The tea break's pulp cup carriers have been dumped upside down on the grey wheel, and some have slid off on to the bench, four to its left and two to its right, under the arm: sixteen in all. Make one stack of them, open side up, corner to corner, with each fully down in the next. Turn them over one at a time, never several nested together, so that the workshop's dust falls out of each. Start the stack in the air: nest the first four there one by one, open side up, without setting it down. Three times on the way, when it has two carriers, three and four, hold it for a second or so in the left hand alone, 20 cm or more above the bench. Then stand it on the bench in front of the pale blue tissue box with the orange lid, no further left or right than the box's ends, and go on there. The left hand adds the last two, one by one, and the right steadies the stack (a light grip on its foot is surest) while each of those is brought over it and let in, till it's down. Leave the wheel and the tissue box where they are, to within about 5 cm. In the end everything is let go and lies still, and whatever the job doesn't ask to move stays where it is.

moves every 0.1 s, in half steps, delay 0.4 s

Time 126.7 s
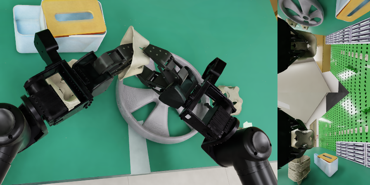C558 R554657354418500557500600500072e645661249 L552657355577499564499400500029e474663243

R635554522505498445500 L476524469532530563513
R637560524505496438500 L483524466535534566513
R640558526508496435500 L489520466535534566513
R640558526506496434500 L489520466535534566513
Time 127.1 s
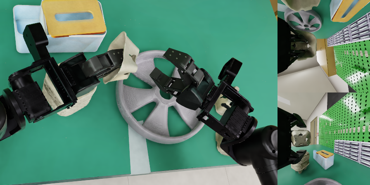C558 R568660355418508556511599501084e653656250 L545661352582510556519402490029e466658245

R635560525506496434500 L491522463535536566513
R634560527506496434500e523452523 L491522463534534567513
R631558524505494435500e513462523 L494522462533534564513
R631556524505494435500 L496522463533534564513
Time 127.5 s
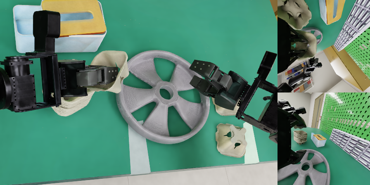C558 R596673359427541555553585507084e667641253 L541668345582539543555427460029e456647251

R627556523505496435500 L496520466528530558513
R622556522505496438500 L496516469524528550513
R606550517505494445500 L498508483515516527513
R592544516503494451500 L503500492503506505513
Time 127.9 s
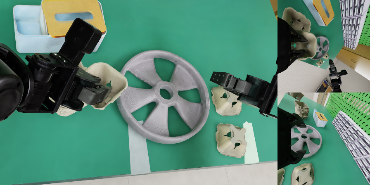C558 R624686364453569555586549512084e672631257 L539674338565566538568472432029e451638257

R548526510501498476500 L497500500500500500513
R506508502 L499500502500500500513
R496502499 L499500502500500500513
R496502499 L499500502500500500513
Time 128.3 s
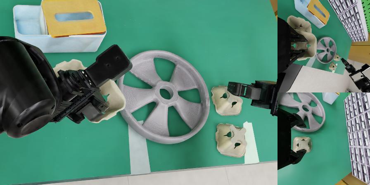C558 R649697369485581557598506517084e673627260 L538677333552576539560500420029e451633261

R496502499 L500500500500500500513
L500500500500500500513
L500500500500500500513
L500500500500500500513
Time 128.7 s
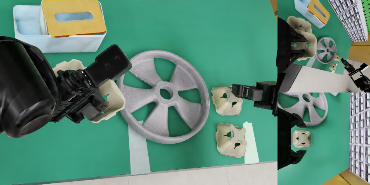C558 R653699369490581557599500517084e672628261 L538677333552576539560500420029e451633261

L500500500500500500513
L500500500500500500513
R500526500 L477502530500500500513
R502552501 L454504558500500500513
R501568496 L435512579499496502513
R501564496 L437522580497498500513
R502550497498502499500 L457546555499498502513
R502540497 L481566524499498502513
R501520498500500500463 L501564498497500500513
R501508498500500500463 L501556493497500500513
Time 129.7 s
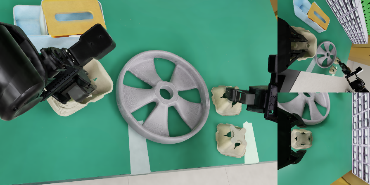C558 R653708370490581558598500517084e670631262 L529679345552576538560499420029e450630262

R503500500500500500472 L502530497498500499483
R503500500500500500487 L502514494498500499483
R503500500500500500487 L502502497500502500487
R503500500500500500487 L502502497
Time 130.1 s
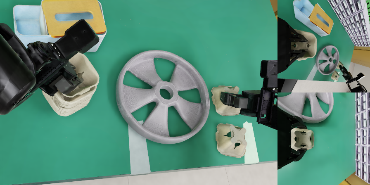C558 R653714370490581557599500517069e668634262 L525689350551577539561500421029e451630263

hold
R500500500
hold
hold
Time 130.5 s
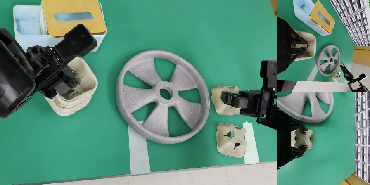C558 R652715370490581557599500517062e668634262 L525692350551577539561499421015e451631262

hold
R500472500 L500470500
R500444500 L500442500
R474410500500500513490 L510416510494490482500
R447394496500502526490 L520412513486480463500
R411396491498502544490 L525430517477472449500
R383410484497504559490 L530452513470470441500
R370424481495506565490 L532468515469468440500
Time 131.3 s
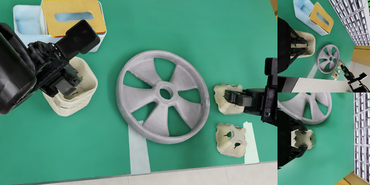C558 R651708369489582556599503516062e670631261 L526685349553576537561496421015e451630263

R364432479495504568490 L532470515470466438500
R362436478494504569490 L531474512470468438500e536568470
R359440476494506569490e459574478 L530478511467468438500e544572466
R357442474493506571490e446588475 L531478512467468436500
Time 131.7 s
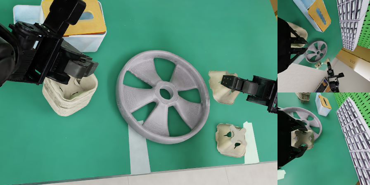C558 R631688366462574555592537513062e672629259 L532671351572559536566459437015e453634262

R355440475493506573490 L531480512468468437500
R360440477493506571490 L531482509469468440500
R360440474494504569490 L532482508470470441500
R373446477495504562490 L529484505472474448500
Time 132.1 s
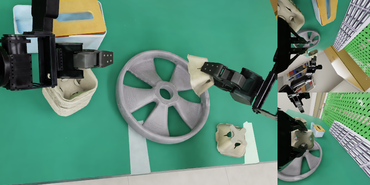C558 R603674362433550555563577507061e667640255 L540664354584532544549421464015e460647256

R386454477495502555490 L526488503476478453500
R436474485498500532490 L513492500487488474500
R478492493500500510490 L504502498495498493500
R499496502 L496498502
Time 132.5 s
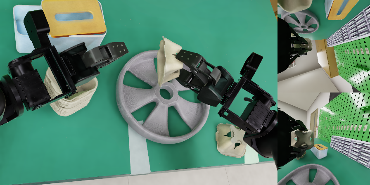C558 R575661358419515557519598501061e653656250 L546658357581507559515402491015e471659248

R497494500
R498494499
R498496499
hold
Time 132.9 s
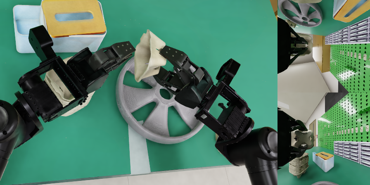C558 R564657356418500558500600500061e644662248 L549657357577500564500400500015e477664243

hold
hold
hold
L533502500500500497500
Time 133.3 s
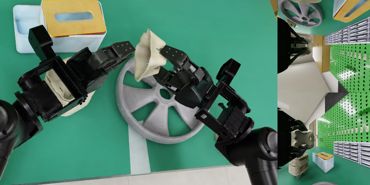C558 R564657356418500558500600500061e644662248 L549657357577500564500400500015e478664243

L565504498501498496500
L576502494
L565504492499502494500e513498510
L535502497500502497529e489492511
L517504495499502502529
R500500500500500500525 L504500498500500500520
R500500500500500500525 L501502498500500500515e481492505
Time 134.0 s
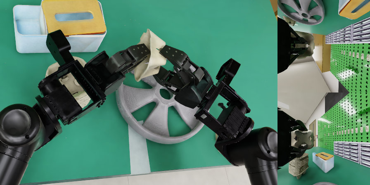C558 R564657356418500558500600500061e644662248 L559657357576498565497400500015e483665244

R527502495502500497539 L481508498505504509515e456480514
R555504492504500495525 L464510497511510519515
R535532472518500471515 L469516504520520539515
R498558448534500450500 L485524506530528556515
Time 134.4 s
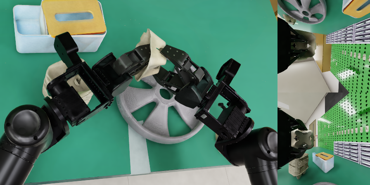C558 R564657356418500558500600500072e644662247 L562657357576497565496400500027e481663246

R457566425539498444500 L497518510533530564515
R439574422540500443500 L503520510535532566515
R426580426541498441500 L507518508535534566515
R421588433540496443500 L507520508534534567514
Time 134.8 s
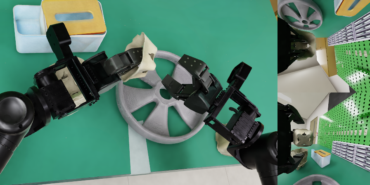C558 R570661352419505558514598511104e649660244 L557661356583508556517402489028e472657251

R418596449540496443500 L509518507535534566514
R415606459540498443500 L512518507535536566514
R417610470538498446500e440528499 L515518504535536566514
R418614479538498446500 L515518504535534566514
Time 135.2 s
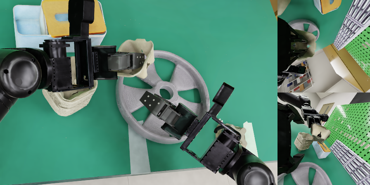C558 R559677340426522564555574539104e648662234 L557667357583537542554427459028e467643265

R426602488533498452500 L516516500530532556514
R431592487528496458500 L515516497524528550514
R461550495514498478500 L508510496513516528514
R485518496 L507502495502506507514
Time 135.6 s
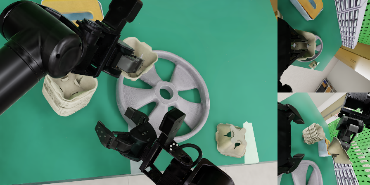C558 R545698334438530572578528556104e639667231 L558673359566566537566472431028e470629277

R502500504 L498504499500502500514
R503502502 L500504497498502499514
R503502502 L500502497498500499514
R503502502 L500502497500500500514
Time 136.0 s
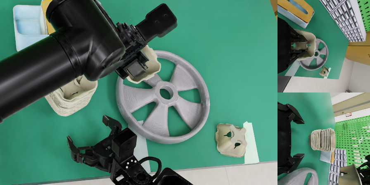C558 R534712332444532576581501559104e630670234 L560675359552577538559500419028e476621282

L501502498500500500514
L501502498500500500514
L501500498500500500514
L501500498500500500514
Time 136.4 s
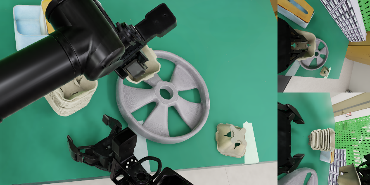C558 R534712332444532576581501559104e630670235 L560675359552577538559500419028e476621282

R485510526 L501500498500500500514
R469520549 L500500500500500500514
R457518558 L500500500500500500514
R458516556 L500500500500500500514
R466514547e464494556 L500500500500500500514
R470512538e474490553 L500500500500500500514
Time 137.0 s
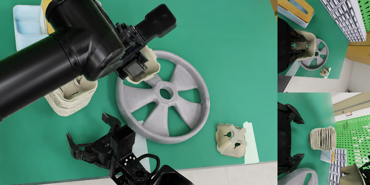C558 R533714335445533577581501558104e627670237 L560675359552577538559500419028e475621282

R481504521501498498468 L500500500500500500514
R491498505501500498468 L500500500500500500514
R496498499500500500475 L465502490498500499514
R495500496500498500491e510494516 L426502480498500499514
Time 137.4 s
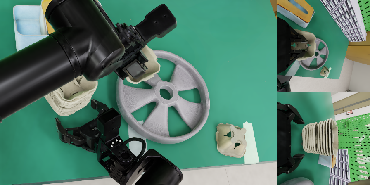C558 R527718345445533577581501558104e618670246 L560675359552577538559500419028e475621282

R495500496500498500491e511494519 L389506473500498500514
R497498500501498498492 L378506468498500499514
L381516467498500499514
L390526472500498500514
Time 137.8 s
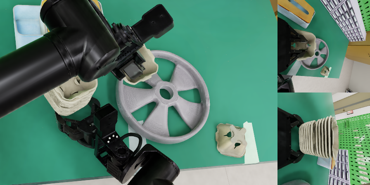C558 R525718347445533577581501558081e617669249 L556675358552577537558500419028e471621280

L430550476497498500514
Re512492520 L463568486497500500514
Re514492521 L491564488497502500514
L493554492497498500514
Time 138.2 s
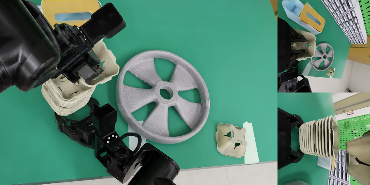C558 R525718347445533577581500559081e618669251 L532677353553576538559499419028e454621271

L500528497500500500484
L500514497500500500484
L500504497500500500487
hold
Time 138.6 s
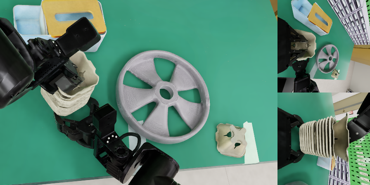C558 R525718347444533576581500559080e620668253 L525687350553577537559499419028e449623265

hold
L500500500
hold
hold
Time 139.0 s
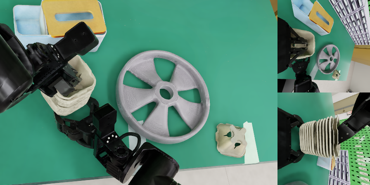C558 R525718347444533576581500559080e620668254 L525690350552577537559499419014e449625265

hold
R500500500500500500525 L500470500
R500500500500500500525 L500440500
R517490475500500500519 L511414511493490479500
R536480452500500500506 L522412514484480462500
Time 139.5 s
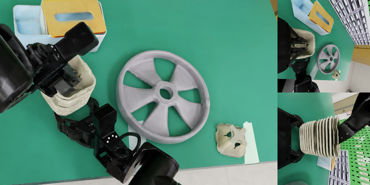C558 R525718347444533576581500559080e620668254 L525690350552577537559499419014e449624265

R562474427496502499500 L522434517477472449500
R582468415494504498500 L529452515472468442500
R610464431490510497500 L529468515469466440500
R632466449482516496500 L532470515468468437500
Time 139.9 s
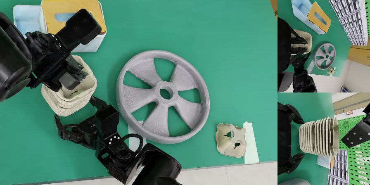C558 R527716345445532577581500558104e624667252 L528678349558573535562488422014e448623265

R643464467482520494481 L530478513468468437500
R643466473482520494481 L531480512467466438500e526572467
R643468480482522494485 L531482509467468438500e532576462
R646472485481522492495 L533480510468468437500
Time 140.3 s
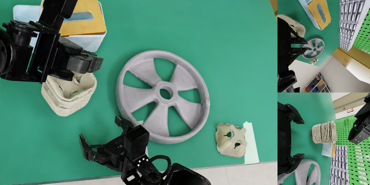C558 R546710332450538578585503553104e644663242 L534667352577551537563446444014e449629262

R646476493481522492500 L528484509470468441500
R649478498481522492500 L531484506470472444500
R649484505481522492500 L528486504474476452500
R651488512480524490500 L525486504479480458500
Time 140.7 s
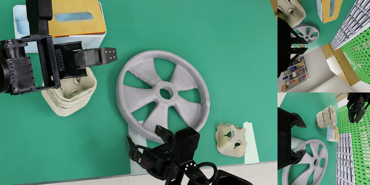C558 R575703327464551578592506538085e664649236 L541661355585523548540412473014e454642256

R649496521480524490500 L513492500489490476500
R650500526480522490500 L504498498497496495500
R649504528479522491500 L498498503
R643506528480520490500e509460492
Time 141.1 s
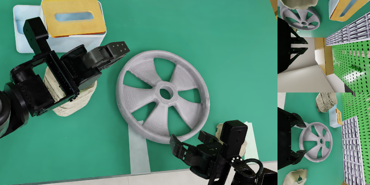C558 R605700327480564574598508520085e678628237 L547658357579503562506400497014e462654248

R625510522481514488500e505538442
R625508525479520494500e509574421
R598492537490518497500e507578427
R568488530493514499500e505580432
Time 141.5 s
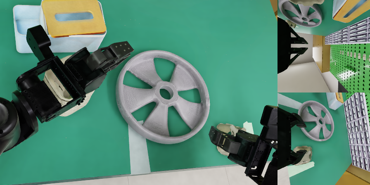C558 R634699333495574567600505502085e684603246 L548657356577500564500400500014e464657246

R538490522496508502500e504582437
R519490518e503580441
R508490516e502578446
R500490516e501576450
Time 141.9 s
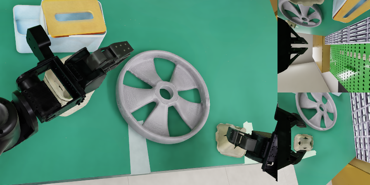C558 R648701334503580560600500495085e685599247 L548657356577500564500400500014e464657246

R496490515e500572454
R494492513e501568457
R494492513e499564459
R494492511e498560463
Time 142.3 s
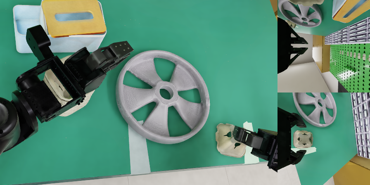C558 R653701335505581558600500492085e685600245 L548657357577500564500400500014e464657246

R492492514e499554469
R486492514e497546478
R479494514e497534490
R486490514
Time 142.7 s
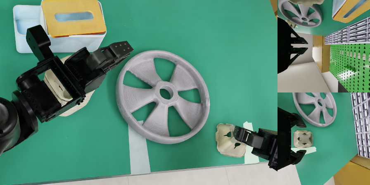C558 R653701335505581558600500492085e685603243 L548657357577500564500400500014e464657246

R497494508
hold
hold
hold
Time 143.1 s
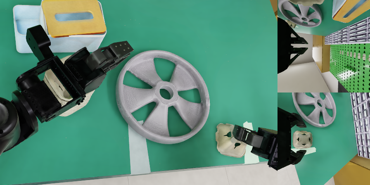C558 R652700336504581559600501492085e685608239 L548657357577500564500400500014e464657246

hold
R503510500479500501500
R505522497459502501500
R511536509465498496500
R512562504474496495500
R510576487481498495500e467502571
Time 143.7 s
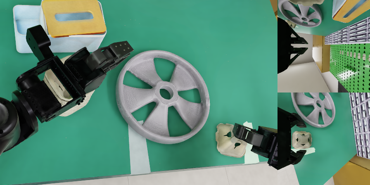C558 R652701335503583556600502492085e684607242 L548657357577500564500400500014e464657246

R506564489492498497500e483526535
R501538488497500500462
R500516490497500498462
R498502499500500500472
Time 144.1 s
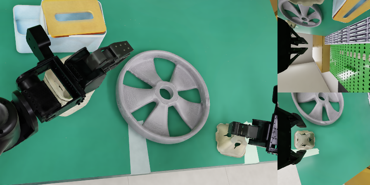C558 R652709337503593537600501491085e678592264 L548657357577500564500400500014e464657246

R497500500500500500486
R498502499500500500486
R498502499500500500486
hold
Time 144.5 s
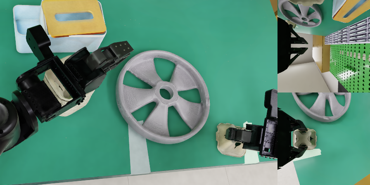C558 R653715336504593535600499491062e676595268 L548657357577500564500400500014e464657246

R497476500 L500500500500502500500
R498452499
R481422508503500510490 L499498502501504498500
R463404514504502518490 L502498501501506498500
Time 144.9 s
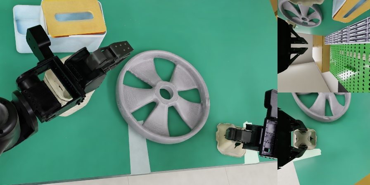C558 R653716336504593535600499491062e677595267 L548657357577500564500400500014e464657246

R425402527507502536490
R395406537512502553490 L502500501500506500500
R382418534510502559490e506512482 L502502501498506499500
R380428530509504560490 L499500504500506500500
